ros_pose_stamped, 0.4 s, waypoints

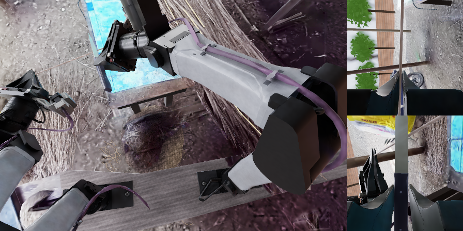R 353 142 148, 36 78 -51, 1 -54 -84, 21. L 347 334 123, 95 -26 -15, -18 -9 -98, 3. Camera 63 6 532, 30 -10 -95, -12 -99 6
right_pose: {position: {x: 0.3530, y: 0.1425, z: 0.1478}, orientation: {x: -0.864, y: 0.085, z: -0.162, w: 0.470}}
right_gripper: {position: 0.0207}
left_pose: {position: {x: 0.3469, y: 0.3338, z: 0.1230}, orientation: {x: -0.501, y: 0.571, z: -0.543, w: 0.358}}
left_gripper: {position: 0.0030}

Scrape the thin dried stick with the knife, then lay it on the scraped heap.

right_pose: {position: {x: 0.3492, y: 0.1420, z: 0.1524}, orientation: {x: -0.863, y: 0.085, z: -0.166, w: 0.470}}
right_gripper: {position: 0.0000}
left_pose: {position: {x: 0.3469, y: 0.3348, z: 0.1250}, orientation: {x: -0.501, y: 0.570, z: -0.540, w: 0.364}}
left_gripper: {position: 0.0000}
